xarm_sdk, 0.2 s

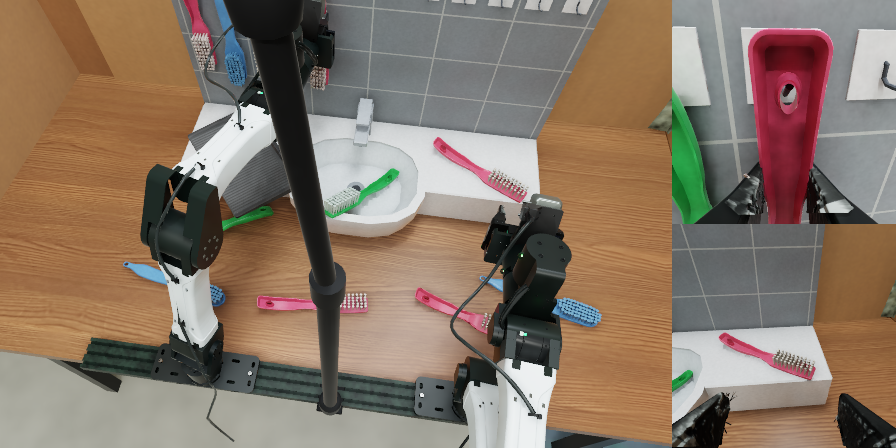R 254 -277 286, 96 -10 -25, -11 -99 -1, 57. L 570 105 395, 99 -15 0, -15 -99 -2, 26. Camera -210 -34 981, 51 7 -86, 13 -99 0
right.set_servo_cartesian([253.5, -277.5, 285.9, -178.7, -75.4, -7.3])
right.set_gripper_position(500)
left.set_servo_cartesian([570.5, 104.6, 395.2, -89.4, -88.9, -99.1])
left.set_gripper_position(227)

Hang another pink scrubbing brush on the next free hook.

right.set_servo_cartesian([253.5, -277.3, 285.7, -178.7, -75.4, -7.3])
right.set_gripper_position(497)
left.set_servo_cartesian([576.5, 104.7, 393.6, -82.0, -87.9, -106.7])
left.set_gripper_position(188)
